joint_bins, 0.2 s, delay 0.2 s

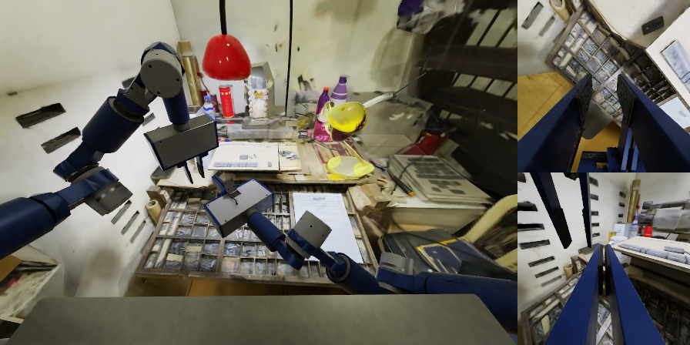R joints -65 99 30 -110 -22 55 34, 491 127 144, 78 61 -11, 62 -79 0, 1. L joints -160 -95 141 -88 -55 130 -113, 503 190 156, 10 9 -99, 66 -75 0, 30. Torso joints 385. Base. Head 0 42. Camera 113 -2 513, 75 0 -67, 0 -100 -1

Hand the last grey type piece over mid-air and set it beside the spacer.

132 128 133 126 133 132 126 0 128 128 128 128 127 128 128 89 128 128 128 128 128 128
